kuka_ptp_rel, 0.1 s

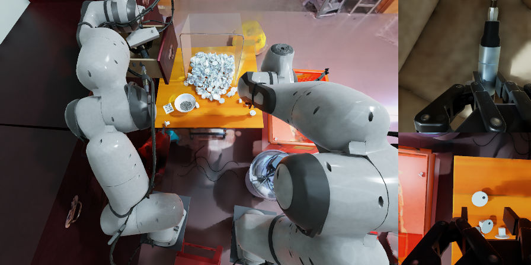R joints -4 7 10 -126 -1 133 -4, 543 -155 89, 0 0 -100, -17 99 0, 57. L joints 17 35 0 -67 4 107 -25, 714 438 199, 5 8 -100, -64 77 3, 27. Camera 67 0 845, 36 12 -92, 16 -98 -7

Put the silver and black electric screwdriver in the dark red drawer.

R: GRIP(57.6)
L: PTP_REL {A1 0.08, A2 0.79, A3 0.00, A4 0.83, A5 -0.28, A6 -0.52, A7 0.18}
L: GRIP(0.0)
